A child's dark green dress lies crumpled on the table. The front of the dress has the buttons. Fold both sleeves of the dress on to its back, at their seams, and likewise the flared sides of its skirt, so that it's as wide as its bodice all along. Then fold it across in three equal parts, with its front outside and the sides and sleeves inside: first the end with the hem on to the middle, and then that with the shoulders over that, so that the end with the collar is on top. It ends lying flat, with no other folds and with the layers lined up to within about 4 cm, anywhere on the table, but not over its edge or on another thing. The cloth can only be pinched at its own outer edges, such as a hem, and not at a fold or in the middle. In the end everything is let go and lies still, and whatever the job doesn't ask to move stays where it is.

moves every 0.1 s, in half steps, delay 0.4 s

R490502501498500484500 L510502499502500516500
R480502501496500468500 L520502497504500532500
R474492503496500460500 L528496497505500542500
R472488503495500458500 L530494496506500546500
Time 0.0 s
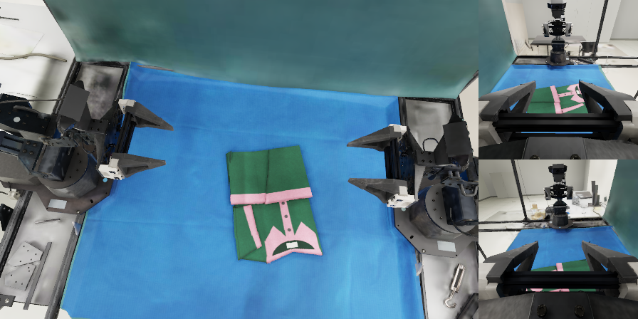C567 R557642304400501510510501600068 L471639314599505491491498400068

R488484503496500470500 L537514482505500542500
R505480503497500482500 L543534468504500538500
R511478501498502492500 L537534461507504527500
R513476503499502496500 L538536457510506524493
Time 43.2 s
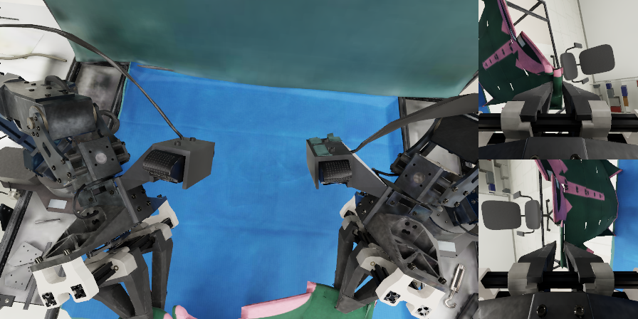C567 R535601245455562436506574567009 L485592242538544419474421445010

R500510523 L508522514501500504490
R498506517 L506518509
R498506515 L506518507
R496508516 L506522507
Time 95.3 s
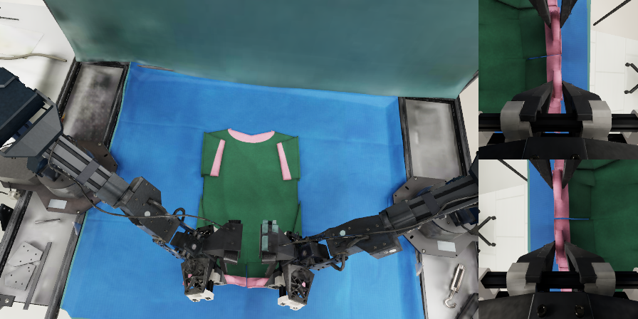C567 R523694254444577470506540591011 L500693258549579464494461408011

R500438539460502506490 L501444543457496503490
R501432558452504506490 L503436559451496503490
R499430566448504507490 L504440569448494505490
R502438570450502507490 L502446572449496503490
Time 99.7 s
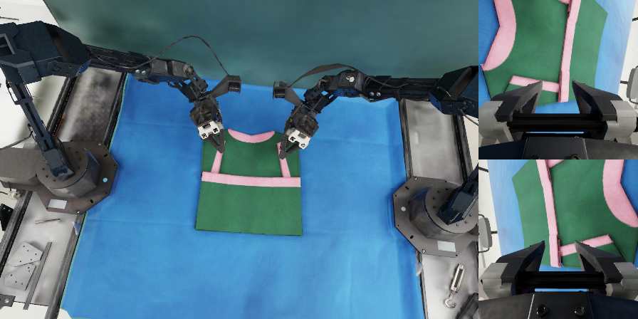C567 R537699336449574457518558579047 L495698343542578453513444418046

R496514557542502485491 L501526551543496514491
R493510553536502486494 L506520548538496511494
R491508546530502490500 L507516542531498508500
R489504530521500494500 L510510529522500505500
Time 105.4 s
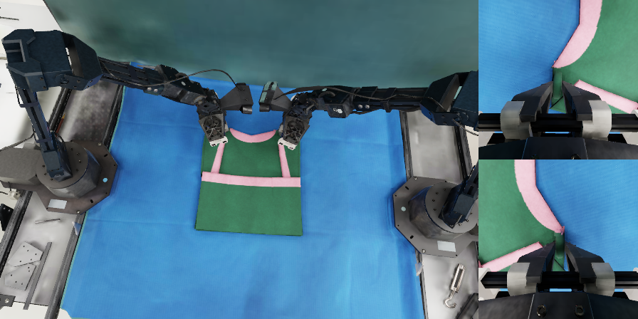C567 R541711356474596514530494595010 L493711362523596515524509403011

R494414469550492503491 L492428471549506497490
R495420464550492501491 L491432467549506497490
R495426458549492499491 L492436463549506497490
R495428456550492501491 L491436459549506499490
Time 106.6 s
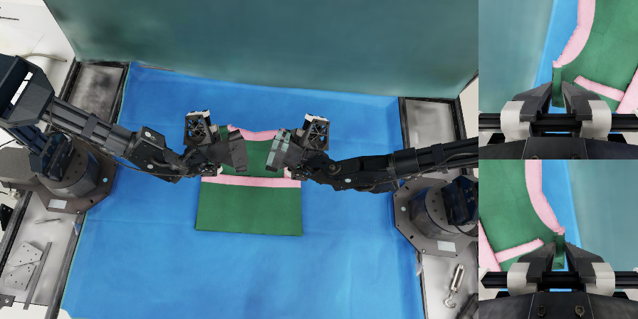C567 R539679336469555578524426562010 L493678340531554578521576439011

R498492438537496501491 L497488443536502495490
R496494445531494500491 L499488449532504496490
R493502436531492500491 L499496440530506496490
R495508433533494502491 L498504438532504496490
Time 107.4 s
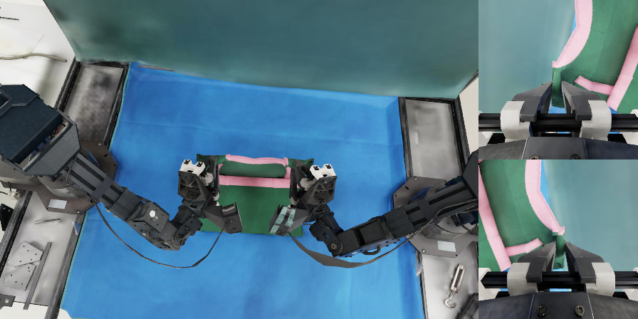C567 R540677315465521591518406529010 L493676318536520591519594472011

R492520446515490500491 L498518453514506498490
R493528450501488498491 L497522457502508501490
R495538450490488494491 L497534455491510504490
R494532454491488496491 L498530461491508504490
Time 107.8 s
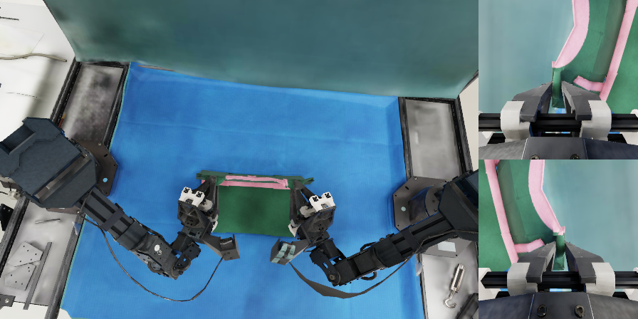C567 R539683304460510591514403517011 L493682307540509591517597484011

R494532454480488495491 L496530462481510507490
R493536458471488491491 L499530463472510511490
R493538458463488487491 L499534465464510514490
R494530462460488488491 L500526467460508513490
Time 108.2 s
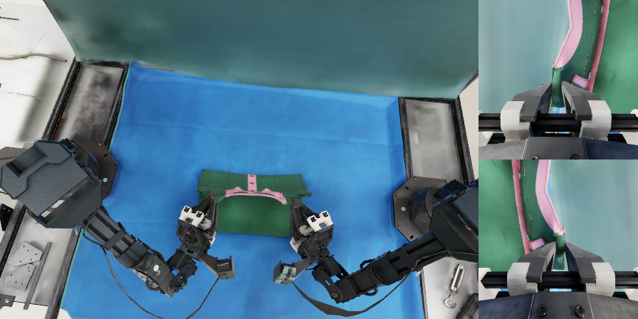C567 R539689296455514588508402520010 L493688299545512589512597481011

R493528467458490490491 L499524471458508513490
R494532470458490488491 L498526476458506513490
R498516484473494493538 L497514490475504509537
R499502496489498499538 L499500502488500503537
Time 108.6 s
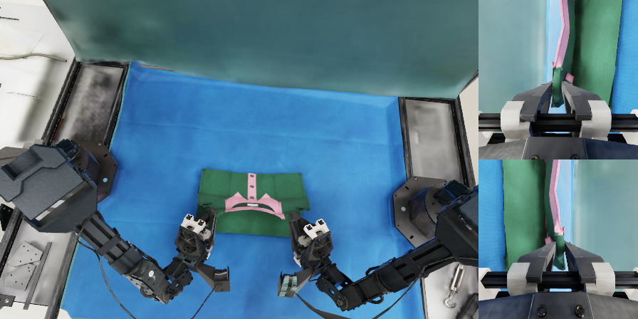C567 R539697290452535580497408539011 L492697293547533582501593462011

R500492506499502502529 L499490511498498501529
R498488507499502502509 L499486513499498498510
R498488507 L499486513
R498488507 L499486511
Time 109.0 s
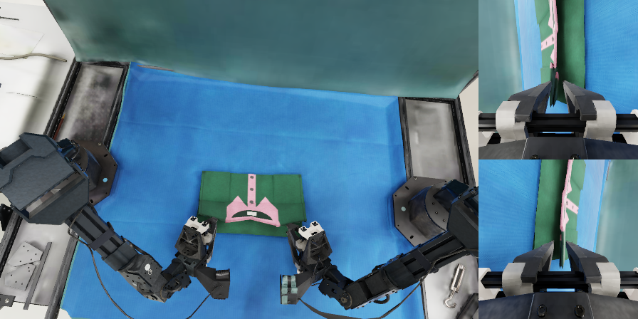C567 R539702285451552570490417554038 L493702289547550573494584446037

R499490504 L500488508
R499494504 L500492506
R514468482 L483466484
R529440459498500501500 L468442463498500501500
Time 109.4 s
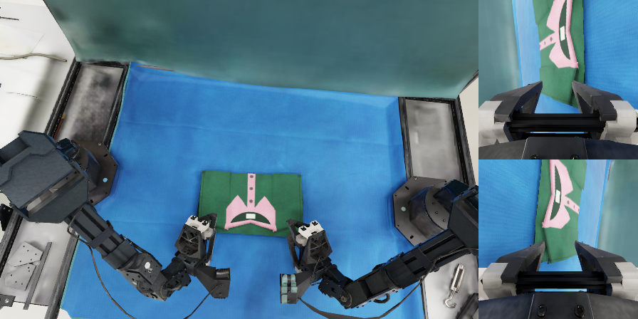C567 R538702286452552570490417555047 L492701289547550572494584446046

R543434460484498500500 L455434464485506504500
R546440463469494500500 L453440471470510506500
R548448479462494498500 L452448490463512508500
R550454485460496496500 L450454499461512510500
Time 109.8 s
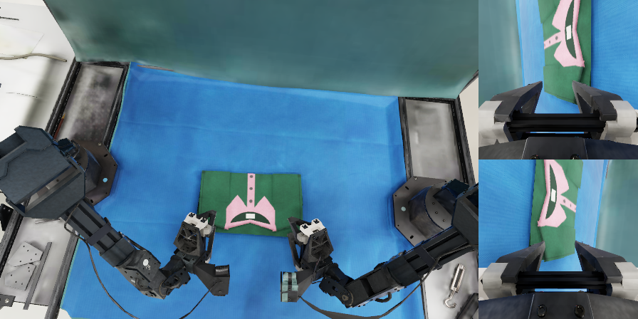C567 R540697285453552571491417555047 L490696290546550574495584446046

R550456485460496496500 L450456499461512510500
R548456485462496496500 L450458497461512510500
R547458483462494496500 L450458497461510510500
R548458485462496496500 L452458498463510510500
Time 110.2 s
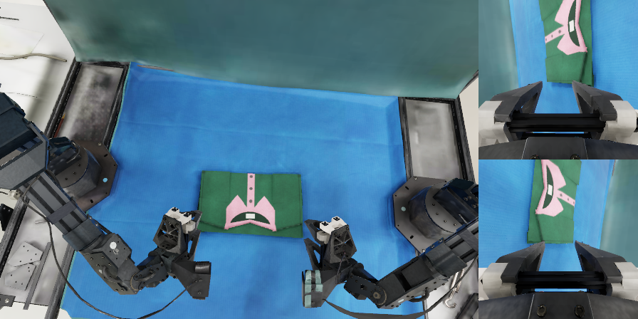C567 R549686281452565558489429570047 L482685287548564559489572431046

R529474490472498497500 L470476497475508507500
R511494493487500497500 L486496495489504505500
R500506494 L497508495
R498506494 L500510494
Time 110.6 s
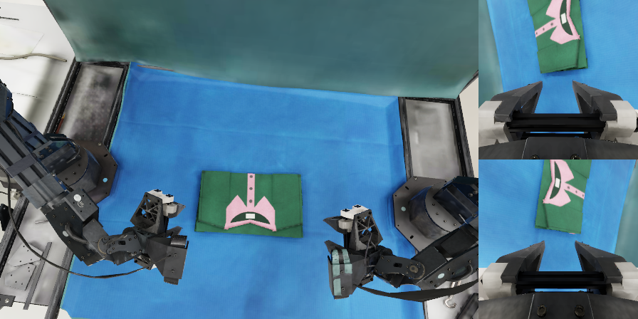C567 R557676279452578541486447584047 L473676287548578540481553418046

R497506495 L503510495
R497506495 L503508495
R497506495 L503508495
R497506497 L503504495
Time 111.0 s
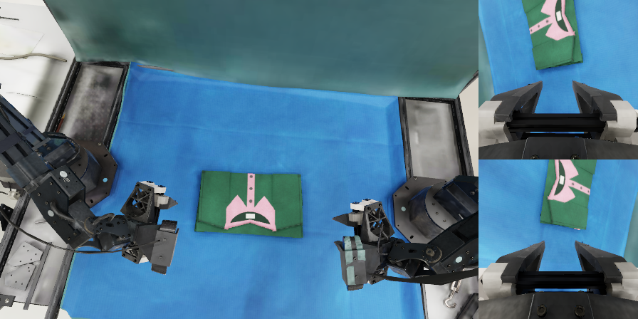C567 R559675279452580537487453587047 L471674288547581535480549415046

R497504497 L503502495
hold
L503498497
L501498498
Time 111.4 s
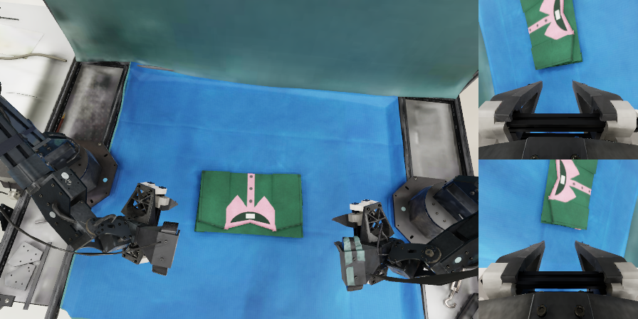C567 R559675279453580536486453587047 L471675287547581535479549415046

hold
hold
R498496499
hold
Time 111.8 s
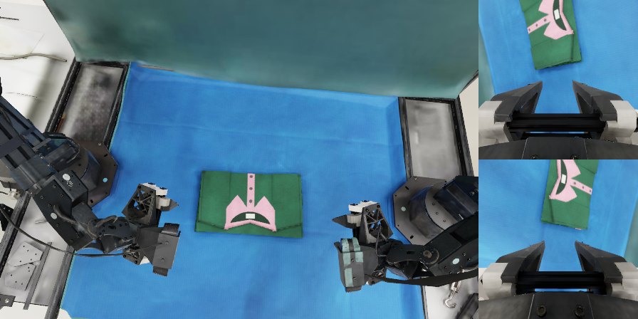C567 R559676279453580537486452587047 L471676287546581535479549416046

hold
hold
hold
hold
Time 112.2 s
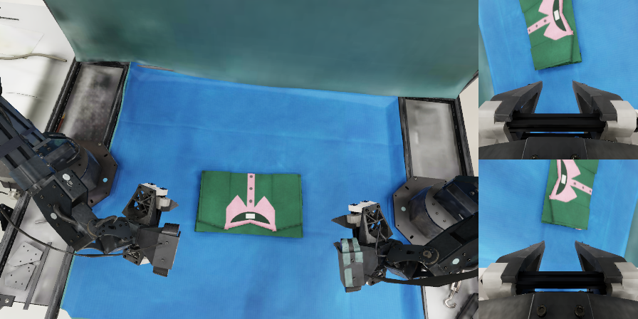C567 R559676279453580536486452587047 L471676287547581535479549415046

hold
hold
hold
hold
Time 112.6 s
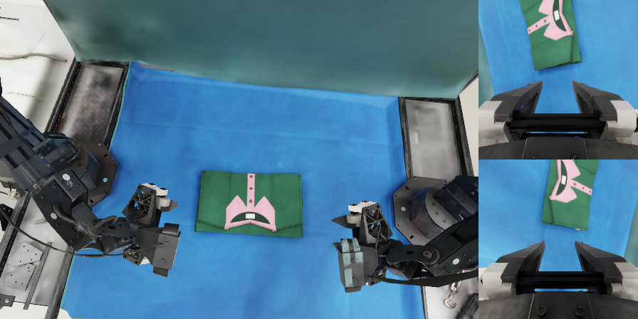C567 R559676278453580536486452587047 L472676287547581535479549415046

hold
hold
hold
hold
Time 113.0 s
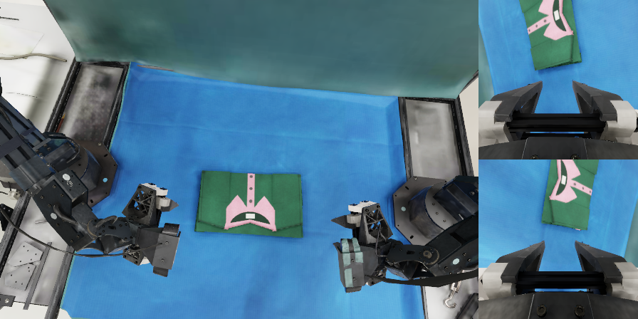C567 R559676278453580536486452587047 L472676287547581535479549415046

done
